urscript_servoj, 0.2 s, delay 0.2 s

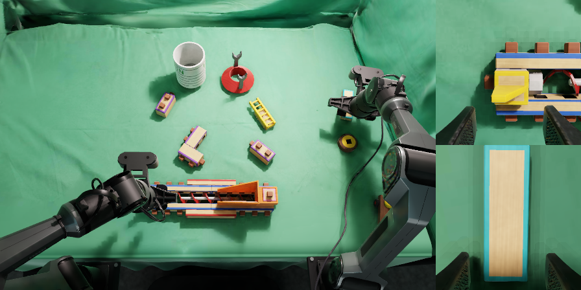R joints -14 118 -80 1 40 -4, 439 -398 29, 27 -6 -96, -21 -98 0, 51. L joints -52 77 -44 17 56 -57, 184 148 97, 26 0 -97, -1 -100 0, 47. Camera 0 0 851, 38 -2 -92, -2 -100 1
servoj([-0.2363, 2.0509, -1.3936, 0.0240, 0.6993, -0.0769]) # right
rq_move(125) # right
servoj([-0.9049, 1.3487, -0.7713, 0.2989, 0.9766, -0.9994]) # left
rq_move(135) # left

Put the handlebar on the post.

servoj([-0.2382, 2.0587, -1.3856, 0.0290, 0.7033, -0.0765]) # right
rq_move(128) # right
rq_move(134) # left
